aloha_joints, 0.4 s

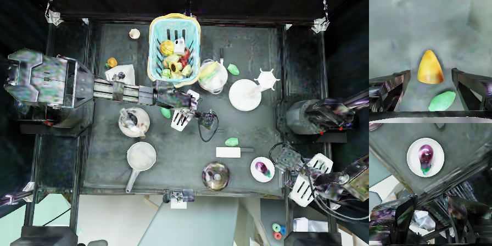R joints 53 -21 43 8 66 90, -211 -358 145, -10 -4 -99, 78 -62 -5, 38. L joints 1 32 -2 0 59 25, 10 8 30, -1 1 -100, -91 42 1, 56. Camera -101 7 717, 10 -1 -99, 3 -100 1
[0.015, 0.553, -0.033, -0.003, 1.034, 0.434, 0.91, 0.930, -0.372, 0.746, 0.144, 1.147, 1.564, 0.62]

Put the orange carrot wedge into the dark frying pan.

[0.014, 0.565, -0.025, -0.003, 1.020, 0.437, 0.91, 0.930, -0.372, 0.746, 0.144, 1.147, 1.564, 0.63]
